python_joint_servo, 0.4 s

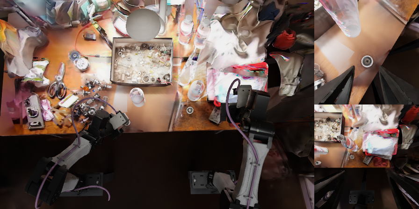R joints -12 75 91 -78 -6 -11, 283 -352 314, 47 0 -88, 1 -100 0, 90. L joints -27 87 31 1 17 22, 270 115 50, 35 -52 -78, -82 -58 1, 52. Camera 83 -57 1254, 22 0 -97, -2 -100 0
right.servo_j([-0.211, 1.315, 1.596, -1.365, -0.102, -0.191])
right.gripper.move(0.090)
left.servo_j([-0.478, 1.515, 0.547, 0.015, 0.302, 0.379])
left.gripper.move(0.052)

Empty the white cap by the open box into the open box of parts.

left.servo_j([-0.515, 1.636, 0.547, 0.171, 0.274, 0.344])
